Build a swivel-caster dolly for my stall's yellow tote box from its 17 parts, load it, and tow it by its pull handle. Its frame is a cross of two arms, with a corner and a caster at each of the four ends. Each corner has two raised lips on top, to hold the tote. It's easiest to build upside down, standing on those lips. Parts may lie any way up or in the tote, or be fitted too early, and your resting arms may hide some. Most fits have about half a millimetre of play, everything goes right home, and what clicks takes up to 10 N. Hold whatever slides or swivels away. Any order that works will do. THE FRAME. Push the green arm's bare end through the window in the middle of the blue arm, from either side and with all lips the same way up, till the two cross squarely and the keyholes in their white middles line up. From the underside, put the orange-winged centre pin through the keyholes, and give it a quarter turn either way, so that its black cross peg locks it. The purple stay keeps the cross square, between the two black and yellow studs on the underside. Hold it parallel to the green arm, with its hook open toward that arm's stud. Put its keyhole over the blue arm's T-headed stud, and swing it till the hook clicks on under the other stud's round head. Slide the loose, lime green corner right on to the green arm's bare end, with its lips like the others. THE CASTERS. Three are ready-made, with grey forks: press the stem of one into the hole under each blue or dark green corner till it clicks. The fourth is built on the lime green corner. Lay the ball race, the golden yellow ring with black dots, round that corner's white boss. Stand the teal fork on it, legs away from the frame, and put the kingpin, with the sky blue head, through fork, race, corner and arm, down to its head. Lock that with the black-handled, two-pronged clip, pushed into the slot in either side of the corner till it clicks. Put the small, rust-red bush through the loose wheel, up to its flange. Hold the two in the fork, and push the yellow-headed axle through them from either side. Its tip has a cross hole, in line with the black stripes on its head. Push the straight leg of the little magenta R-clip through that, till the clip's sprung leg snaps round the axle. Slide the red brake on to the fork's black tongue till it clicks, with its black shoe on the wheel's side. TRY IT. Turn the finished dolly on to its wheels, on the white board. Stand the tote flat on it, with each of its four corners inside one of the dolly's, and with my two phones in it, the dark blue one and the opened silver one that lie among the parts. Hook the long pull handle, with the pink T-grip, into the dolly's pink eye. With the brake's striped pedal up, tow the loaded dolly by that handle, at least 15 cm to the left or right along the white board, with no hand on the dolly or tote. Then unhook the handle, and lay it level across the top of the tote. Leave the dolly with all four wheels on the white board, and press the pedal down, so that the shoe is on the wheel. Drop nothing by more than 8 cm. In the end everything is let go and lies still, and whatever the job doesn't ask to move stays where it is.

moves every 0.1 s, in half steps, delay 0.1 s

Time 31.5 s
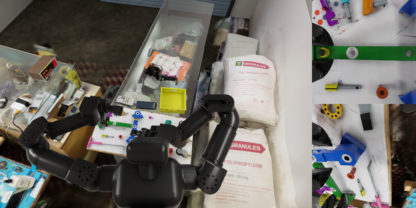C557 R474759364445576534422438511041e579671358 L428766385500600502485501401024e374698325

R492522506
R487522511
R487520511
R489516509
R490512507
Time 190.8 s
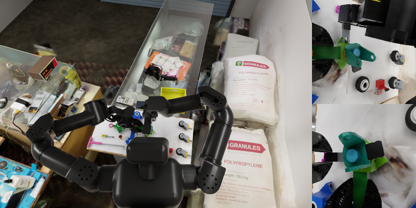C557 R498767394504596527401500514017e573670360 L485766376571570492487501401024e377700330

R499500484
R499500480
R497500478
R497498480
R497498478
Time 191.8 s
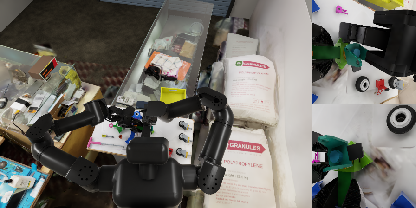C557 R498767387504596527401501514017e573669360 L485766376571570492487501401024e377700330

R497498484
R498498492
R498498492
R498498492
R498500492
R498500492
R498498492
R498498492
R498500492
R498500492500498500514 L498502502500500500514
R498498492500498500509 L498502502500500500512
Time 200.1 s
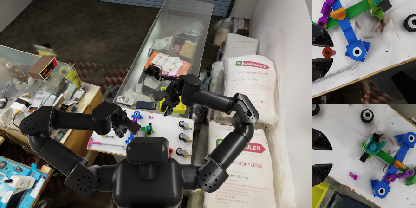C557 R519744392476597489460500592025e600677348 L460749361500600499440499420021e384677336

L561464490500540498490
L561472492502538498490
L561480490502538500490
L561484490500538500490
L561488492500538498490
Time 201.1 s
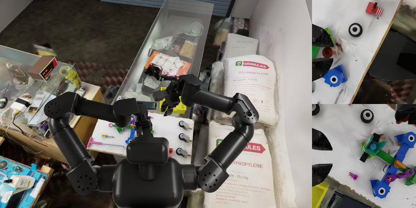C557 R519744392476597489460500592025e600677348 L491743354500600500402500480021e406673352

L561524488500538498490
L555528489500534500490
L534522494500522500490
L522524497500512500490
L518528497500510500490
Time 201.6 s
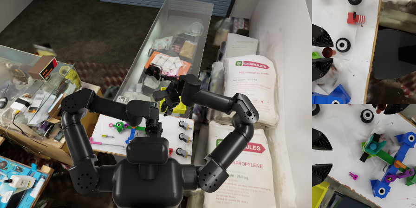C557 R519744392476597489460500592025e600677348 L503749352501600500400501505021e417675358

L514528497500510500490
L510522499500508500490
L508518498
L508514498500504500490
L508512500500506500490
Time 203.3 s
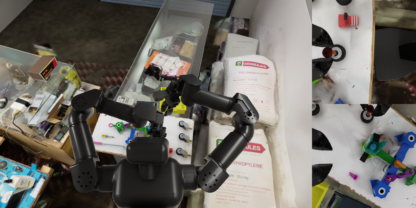C557 R519744392476597490460500592025e600677348 L508758351502600500401502516021e423680361

L498508500
L498510498
L498512498
L498512498
L500500500
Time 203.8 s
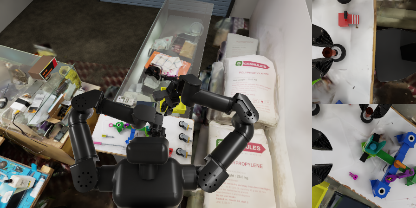C557 R519744392476597490460500592025e600677348 L508760352503600501401503516021e422680361

hold
L500500500
L498500498
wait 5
L500498498
L498498496
L500498496
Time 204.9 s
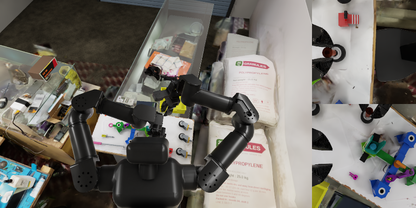C557 R519744392476597490460500592025e600677348 L508760352502600500401502516021e422680361

L500496498498500500490
L500502500
L502510502
L502508502
L502508502
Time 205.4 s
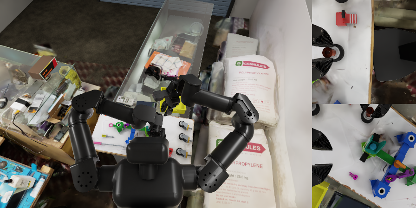C557 R519744392476597490460500592025e600677348 L507761351502600499401502516021e422681361

L502512504
L502512502
L502512502
L502514502e498518502
L502512502e498518502
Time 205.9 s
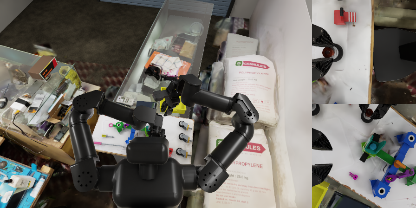C557 R519744392476597490460500592025e600677348 L507764351502600500401502516021e423683362

L502510500
L502510504
L502510502
L502506502
hold
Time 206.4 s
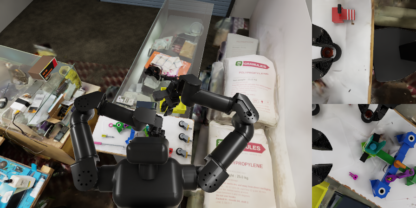C557 R519744392476597490460500592025e600677348 L507766351502600499401502516021e423685362

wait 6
L502502502500500498514
L502502502500500498509
L502502502500500500507
hold
hold
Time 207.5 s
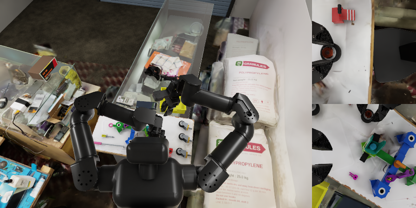C557 R519744392476597490460500592025e600677348 L507766351503600499401503516029e422685362

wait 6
R500500498502498500500 L500478500
L498458500
R498500496502496500500 L492448504500494496500
R498500496502494500500 L482450505500488494500
R500500496 L461468508499480490500
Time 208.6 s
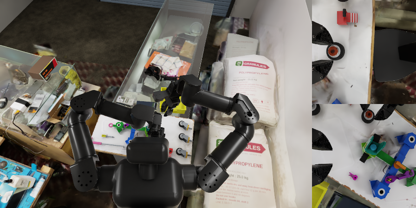C557 R518744392476597490458499591025e600677348 L505758352504600499401504512029e416683359

R500502496502496500500 L449484509499474488500
R500502494 L441490509497470488500
R500502494504496500500 L440492504495468488500
R498502492506492500500 L437492508493466486500e405528442
R499502488506488500500 L437492508493468486500e408532434
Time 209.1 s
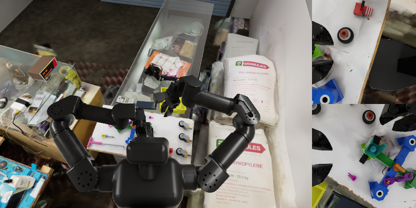C557 R518744391476597492455497589025e602677346 L490755355516599498403515484029e396685348

R497506480512478503508 L435494508493468486500
R496508472518470503508 L433494508491466485500
R496510464518468501510 L433496508489464485500
R494510464518468501506 L433498510489466485500
R494510464518466501508 L433500508489466485500
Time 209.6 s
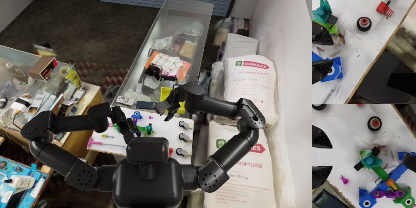C557 R517746385475597500435483574035e607679342 L473754358529596497415525454029e376691327

R494510464518466501506 L433502510487466485500
R494510464518468499508 L433506510485466485500
R496512464518468499506 L431508512485464485500
R494512464518468499508e517518485 L431510512483466487500
R494514464518468497505 L431510512483468487500
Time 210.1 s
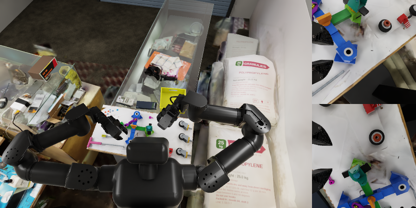C557 R515748377474596510416473548045e611681338 L455755360543590496437527427029e367696305

R492514461518466497507 L433512512483468487500
R494514464518468497506 L435514510481468487500
R494516462516468495508 L435516510481470487500
R494516462516468495506 L437518512481472487500
R494516464518468495507 L439518510481474489500
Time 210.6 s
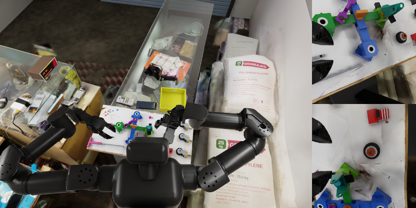C557 R514751370474595518406470519054e614683335 L440758363553584495460520411029e365698292

R494518462518468495500 L441518511483474489500
R492518461518468493500 L445516509483474489500
R494520462518468493500 L445516509481476489500
R494520460519468491500 L449514509483480491500
R494520460517468491500 L451516509484480493500
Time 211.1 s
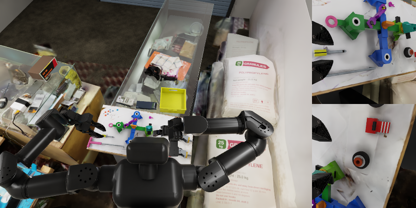C557 R512755361473592529404477484059e614685335 L425762366563577494483506402029e365699288

R492522459517468491500e495518512 L474508504490488495500
R494522460517468489500e493520516 L492504500
R492520459515470491500
R492516467514476493500
R496516472510480493500
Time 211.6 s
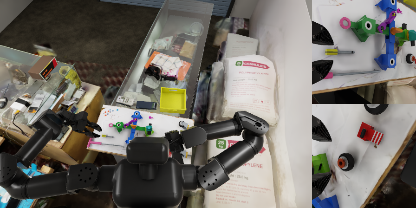C557 R510760354472588537410489457060e613687338 L421763366565576494488503401029e365699287

R499512478504488494500
R501508484504492496500
R497508484506490496500
R497510482506488494500
R497510482506486494500
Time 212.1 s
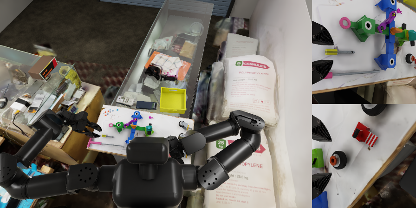C557 R510761351472587540414495449060e611688340 L422763366565576494488502401029e365699287

R499510480506486494500e493520512
R501508484504492496500e496522508
R497504490
R498500494
hold
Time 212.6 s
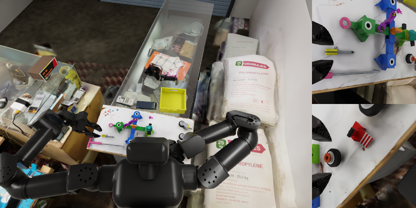C557 R510763348472587541418500443060e609691342 L422763366565576494488502401029e365699287

hold
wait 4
L510510501
L518520501
L520522495498502498500
L514518495
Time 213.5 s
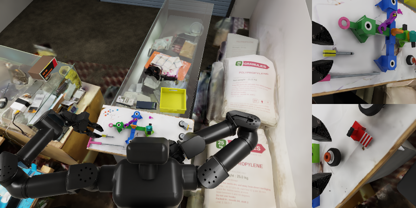C557 R510763348471587541418500443060e609691342 L424766366566575494489502401029e365699288

L512514499
L510510499
L510510499
L512512497
L508508496
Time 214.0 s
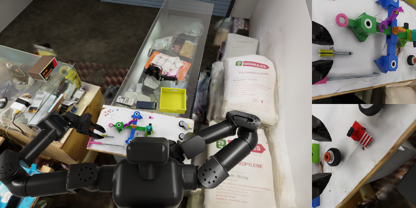C557 R510763348471587541418500443060e609691342 L427769366566575494489502401029e365699290

L506506496
L506506498
L506504498502502500471
L502502498502502500471
L502500498500502500480
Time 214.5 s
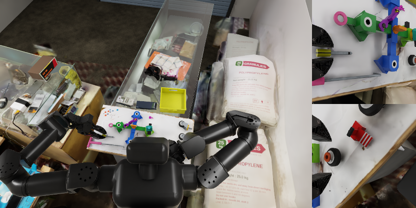C557 R510763348471587541418500443060e609691342 L427770366566575494489502401015e365700290

L502500500500500500486
L500500500500500500486
L500500500500500500486
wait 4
R496514506
R491524512
R494530508
R496524506
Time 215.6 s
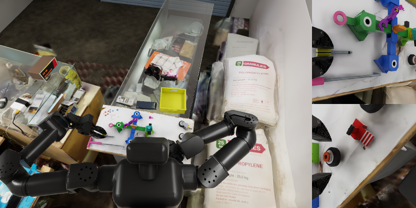C557 R508766349471586542418501443060e608693344 L428770366566575494489502401015e365700290

R498520504
R498518504
R496518504
R496516504e498522502
R500512504e502520498
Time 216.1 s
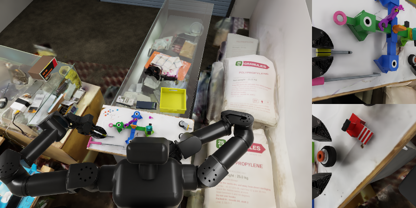C557 R507770351471586541418500442060e606695345 L428770366566575494489502401015e365700290

R500508504
R500508506
R500506502498500500460
R500504500498498500460
R502504500498500498460
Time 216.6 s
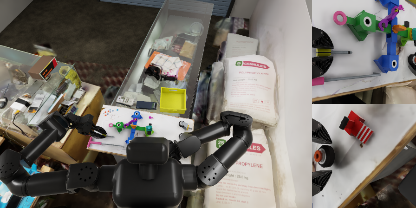C557 R506771351471586541419500442043e606697345 L428770366566575494489502401015e365700290

R502504502500502498460
R502502500500500500460
R502502498498500500460
hold
hold
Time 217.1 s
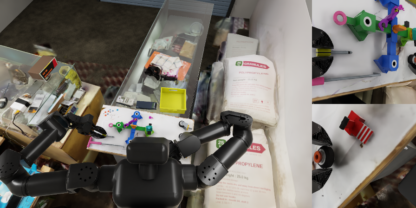C557 R506771351471587541418500442043e607697345 L428770366566575494489502401015e365700290

hold
hold
R500474502496506504490 L500496500
R498446504493510510490 L500494500
R491440517493516520490 L502488500
R489454519489522523490 L502480500
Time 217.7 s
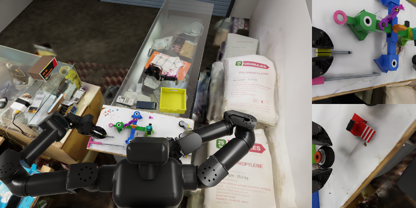C557 R507766351470588537415493447043e609695343 L427770366566575494489502401015e365699290

R491462517487526523490 L504472502
R491462517485526523490e530510462 L508470504
R491464515482526525490e528512462 L524468505498498498490
R491466517482526525490 L540466506494496498490
R493468518483526521490 L552466507492498498490
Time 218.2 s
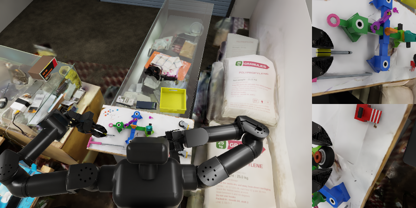C557 R504757354459586531410468471043e616695334 L431764366567574493491499400015e365699290

R493468518483526521490 L556468507492498498490
R493468518483524523490 L560468508494496500490
R495470518481524521490 L562468508492494500490
R495472520479526519490 L564470508492496498490
R493472518479524521490 L564474508492496498490
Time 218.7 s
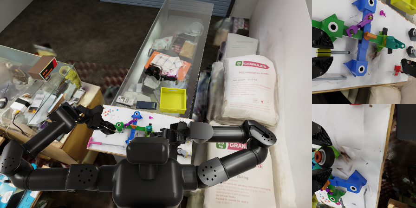C557 R502749357449583524415447503043e620695327 L447756368568572490496489401015e366697300

R493474518479524521490 L562476508492496498490
R495476520479524519490 L562478508492496498490
R493478518479524519490 L558482507492496498490
R493480518477524519490 L556484505492498500490
R495482518477522517490 L550488507492498500490
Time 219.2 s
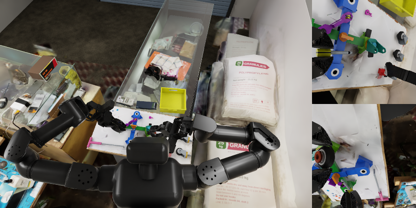C557 R500744360439578517430437534043e622695323 L463752369570570486501480402015e368695312

R495484520477522517490 L546488509494496498490e516506541
R495486518475524517490 L536492508494496498490e512508533
R495488518475524517490 L532494504494498498490
R493488518475522517490 L522496505
R495490518473520514490 L514494505
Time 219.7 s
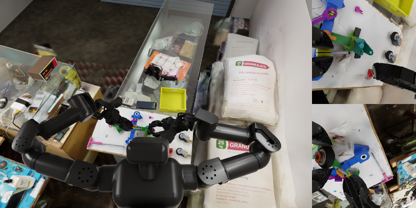C557 R498742363431571512449440562043e622695322 L472751370571568484503475403015e371695320

R495492520473520514490 L506496504
R493494518473520514490e498514502 L502496502
R493496516471520514490 L500496502
R493496516471518514490 L502496502
R495500518471518512490 L502496502
